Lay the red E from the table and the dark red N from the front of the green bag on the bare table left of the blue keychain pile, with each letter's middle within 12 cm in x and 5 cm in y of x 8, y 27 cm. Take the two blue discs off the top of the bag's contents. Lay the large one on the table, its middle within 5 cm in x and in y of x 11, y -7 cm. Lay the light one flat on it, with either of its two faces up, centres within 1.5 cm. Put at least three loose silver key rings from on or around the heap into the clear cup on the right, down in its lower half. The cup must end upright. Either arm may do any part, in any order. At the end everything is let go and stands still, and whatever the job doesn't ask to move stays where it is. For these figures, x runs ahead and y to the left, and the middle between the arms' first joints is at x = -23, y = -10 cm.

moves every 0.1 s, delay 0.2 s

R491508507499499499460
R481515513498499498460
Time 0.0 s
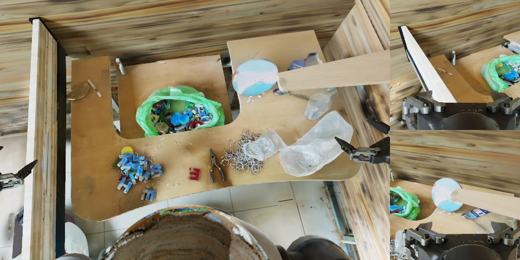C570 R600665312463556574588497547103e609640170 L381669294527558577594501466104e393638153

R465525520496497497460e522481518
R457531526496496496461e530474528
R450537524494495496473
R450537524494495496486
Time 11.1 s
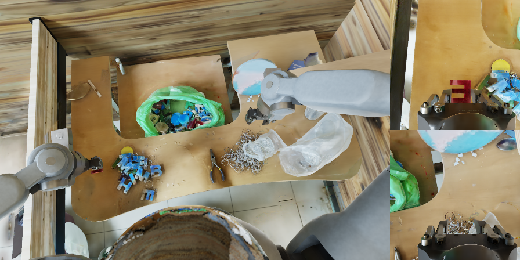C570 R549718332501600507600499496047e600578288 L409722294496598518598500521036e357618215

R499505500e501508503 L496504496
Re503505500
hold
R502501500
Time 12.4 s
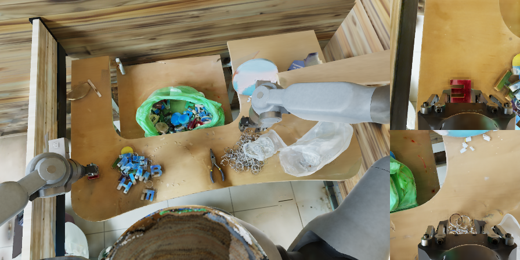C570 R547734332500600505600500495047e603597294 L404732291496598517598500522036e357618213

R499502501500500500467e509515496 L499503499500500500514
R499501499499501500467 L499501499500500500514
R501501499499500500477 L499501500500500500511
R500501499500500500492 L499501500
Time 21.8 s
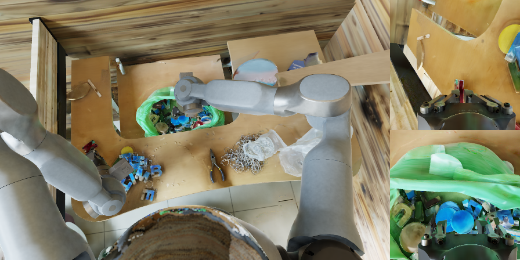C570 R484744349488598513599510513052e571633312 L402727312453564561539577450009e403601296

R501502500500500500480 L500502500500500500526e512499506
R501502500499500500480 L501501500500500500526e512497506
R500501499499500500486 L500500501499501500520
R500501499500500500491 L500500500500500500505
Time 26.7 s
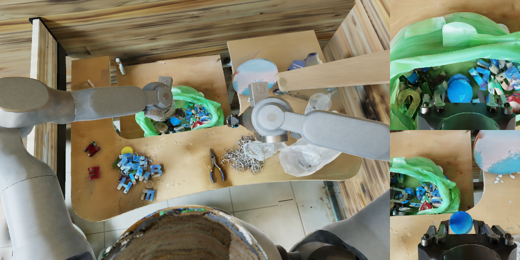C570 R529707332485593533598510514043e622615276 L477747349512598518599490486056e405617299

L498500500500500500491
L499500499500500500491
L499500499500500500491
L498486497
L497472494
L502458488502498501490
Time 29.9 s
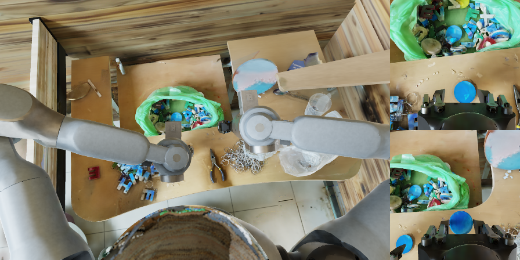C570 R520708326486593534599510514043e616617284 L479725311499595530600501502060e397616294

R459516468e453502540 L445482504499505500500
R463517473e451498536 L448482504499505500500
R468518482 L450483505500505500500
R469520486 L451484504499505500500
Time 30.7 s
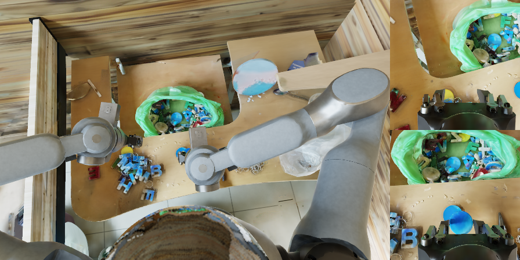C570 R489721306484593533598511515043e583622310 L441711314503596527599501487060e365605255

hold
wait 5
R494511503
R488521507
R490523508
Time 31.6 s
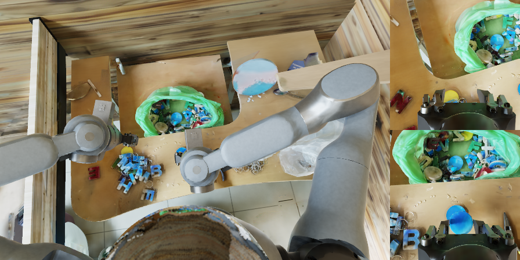C570 R487722307485593533598511515043e577621312 L439710315503596527599500487060e363605251

R494520509e486499504
R497515505e488494504
R499510505
R500505502500500500516
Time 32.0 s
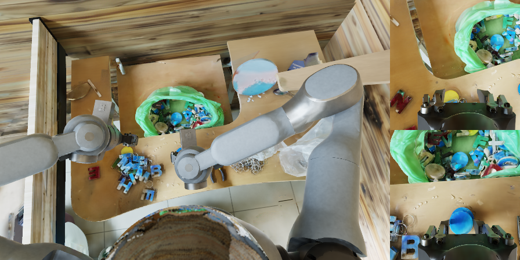C570 R484731309485593533598511515043e572624313 L439710315503596527599500487060e363605251

R500502500500500500516
R500501499500500500512
hold
hold
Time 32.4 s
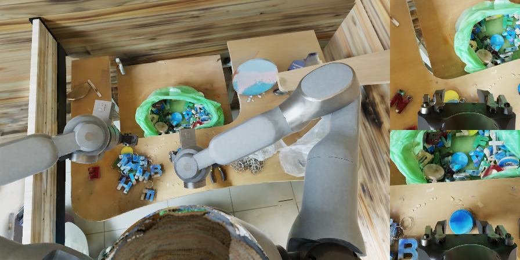C570 R484732310485593533598510514055e571623314 L439710315503596527599500487060e363605251

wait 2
R502489496
R505477493
R512466496
R519463500
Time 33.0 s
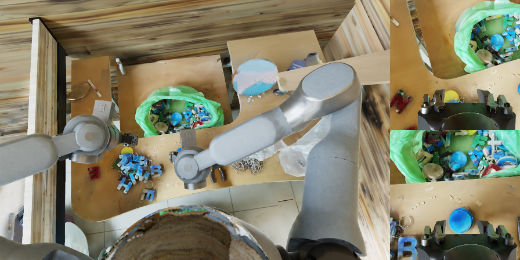C570 R485730309486593533598510514057e572622313 L439710315503596527599500487060e363605251

R528464508
R533466513
R527474512
R519480508e533493481
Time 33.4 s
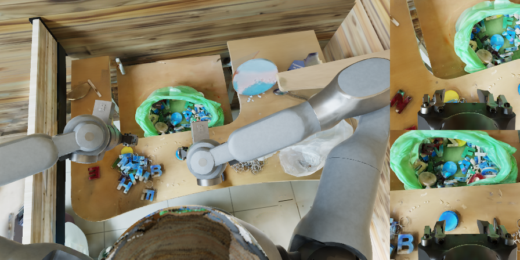C570 R494717310486593533598510514057e584613309 L439710315503596527599500487060e363605251

R509490503e519500489
R502496501
hold
hold
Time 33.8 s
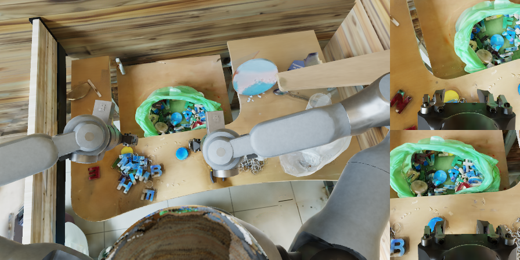C570 R501710314486593533598510514057e596609302 L439710315503596527599500487060e363605251

hold
hold
hold
hold
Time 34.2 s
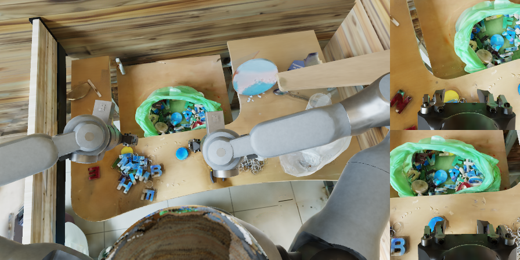C570 R501710313485593533598510514057e596609302 L439710315503596527599500487060e363605251

hold
hold
hold
hold
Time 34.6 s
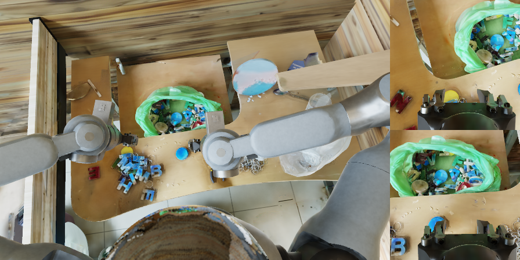C570 R501710313485593533598511514057e596609302 L439710315503596527599500487060e363605251

hold
hold
hold
hold
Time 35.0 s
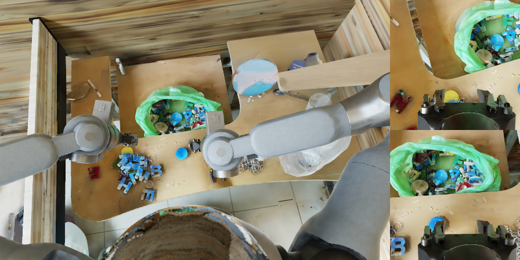C570 R501710313485593533598511514057e596609302 L439710315503596527599500487060e363605251

done
